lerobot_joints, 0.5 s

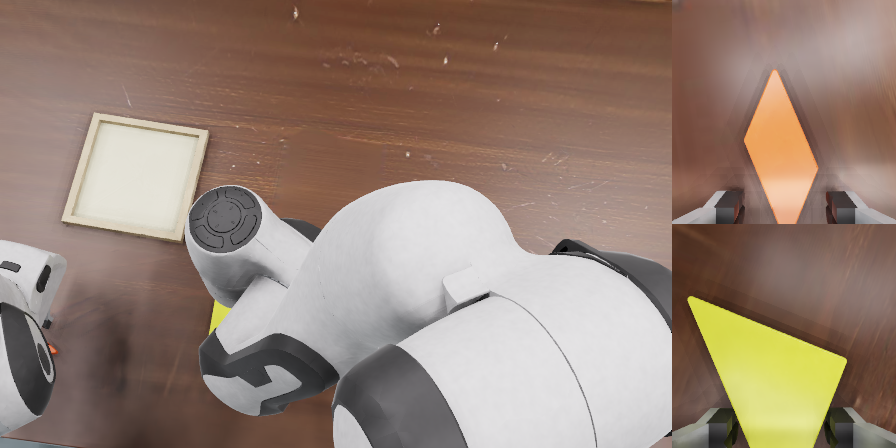R joints 16 35 18 -130 -32 160 -5, 400 100 14, 0 0 -100, 93 37 0, 49. L joints 21 19 -2 -163 -14 183 -1, 308 352 24, 1 1 -100, 98 -17 1, 46. Camera 149 -34 1020, 34 4 -94, 12 -99 0
{"right_j1.pos": 16.1, "right_j2.pos": 35.2, "right_j3.pos": 18.5, "right_j4.pos": -129.6, "right_j5.pos": -32.3, "right_j6.pos": 160.5, "right_j7.pos": -5.0, "right_grip.pos": 63, "left_j1.pos": 21.3, "left_j2.pos": 19.5, "left_j3.pos": -2.0, "left_j4.pos": -163.4, "left_j5.pos": -14.5, "left_j6.pos": 183.5, "left_j7.pos": -1.3, "left_grip.pos": 59}

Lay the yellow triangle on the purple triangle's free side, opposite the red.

{"right_j1.pos": 16.1, "right_j2.pos": 35.2, "right_j3.pos": 18.5, "right_j4.pos": -129.6, "right_j5.pos": -32.3, "right_j6.pos": 160.5, "right_j7.pos": -5.0, "right_grip.pos": 57, "left_j1.pos": 23.2, "left_j2.pos": 21.6, "left_j3.pos": -3.4, "left_j4.pos": -162.3, "left_j5.pos": -14.4, "left_j6.pos": 184.1, "left_j7.pos": -0.6, "left_grip.pos": 61}
